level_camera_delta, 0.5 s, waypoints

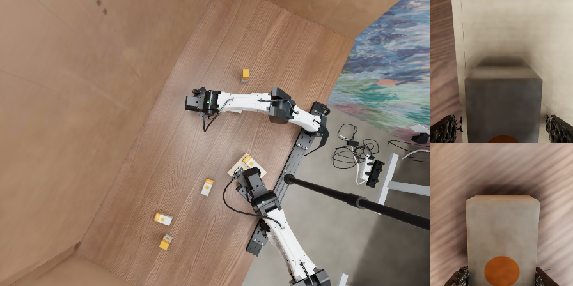R -38 941 230, -11 98 17, 86 1 50, 36. L 144 886 -120, -14 98 15, 70 -1 71, 60. Camera 964, 0 100 7, 100 0 0

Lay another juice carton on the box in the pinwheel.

R496465498502499507493 L497474505512500505501
